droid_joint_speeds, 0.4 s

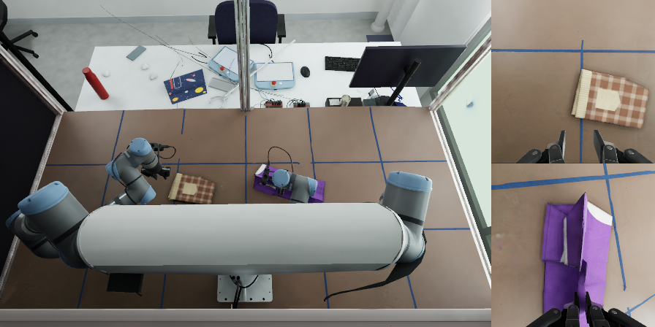R joints 25 -64 110 -97 86 -3, 429 -208 100, 32 -15 -94, 90 -25 35, 12. L joints -53 -97 -122 -84 -125 -49, 424 416 218, 0 0 -100, -1 -100 0, 44. Camera -163 -26 1544, 44 1 -90, -1 -100 -2

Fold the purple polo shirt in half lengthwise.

[-0.19, 0.01, -0.03, -0.10, -0.40, 0.18, 1.00, 0.00, 0.00, 0.00, 0.00, 0.00, 0.00, 0.50]
